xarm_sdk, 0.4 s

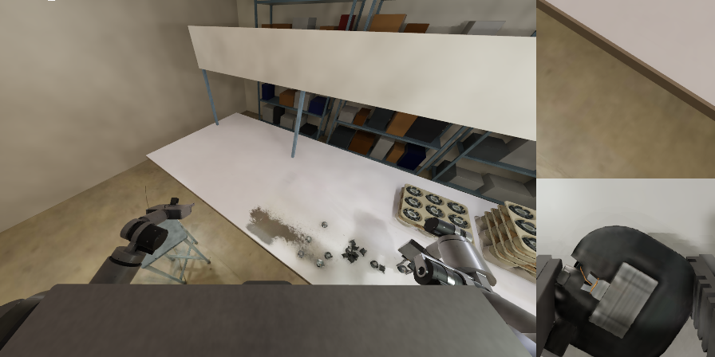R 269 -669 55, -13 17 -98, 85 53 -2, 34. L 507 422 244, 75 -1 -66, -1 -100 1, 78. Base. Camera 80 0 890, 69 0 -72, 0 -100 1
right.set_servo_cartesian([269.0, -669.0, 54.9, -178.8, -12.5, 121.8])
right.set_gripper_position(372)
left.set_servo_cartesian([507.3, 421.5, 244.1, 179.3, -48.9, 0.1])
left.set_gripper_position(850)
base.move(0.0, 0.0, 0.0)

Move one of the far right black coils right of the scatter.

right.set_servo_cartesian([187.5, -770.9, 44.2, -179.7, -12.1, 86.1])
right.set_gripper_position(0)
left.set_servo_cartesian([507.9, 420.7, 244.1, 179.3, -48.8, 0.1])
left.set_gripper_position(836)
base.move(0.0, 0.0, -0.3)
